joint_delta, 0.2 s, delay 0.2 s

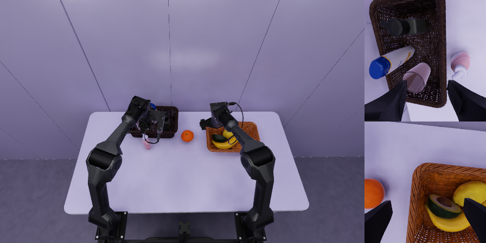R joints 20 116 -95 -12 54 16, 462 -170 142, 35 0 -94, 12 -99 4, 99. L joints -21 114 -104 7 67 73, 445 171 206, 37 1 -93, -92 13 -36, 56. Camera -135 17 1057, 56 -2 -83, 0 -100 2

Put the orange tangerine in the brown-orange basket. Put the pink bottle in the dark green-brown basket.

R539528440555549371501 L415454615642488538499
